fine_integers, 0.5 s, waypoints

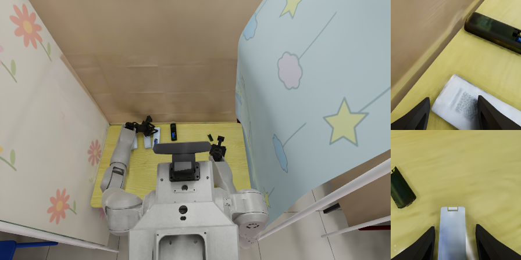R 544 -192 13, 71 -18 -68, -30 -95 -6, 43. L 708 261 22, 34 -70 -63, -86 -50 8, 49. Camera -174 -44 1372, 54 1 -84, -3 -100 -3
54379,-19162,1280,27818,-4614,12340,4287,70843,26146,2215,21521,-11885,9628,4932

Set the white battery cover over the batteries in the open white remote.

54317,-18973,990,27921,-4600,12238,3281,70710,26206,1930,21590,-11898,9570,4215
